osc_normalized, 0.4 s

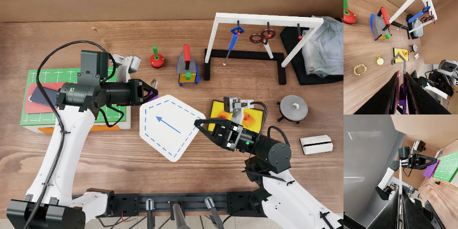R 194 -33 326, 26 92 31, 43 17 -88, 4. L 305 86 264, 25 -76 -59, -25 -64 72, 15. Camera 25 35 903, 32 0 -95, -2 -100 0

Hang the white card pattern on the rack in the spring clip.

[0.000, 0.000, 0.000, 0.000, 0.000, 0.000, 1.00, 0.155, -0.432, 0.392, -0.271, -0.022, -0.312, 1.00]
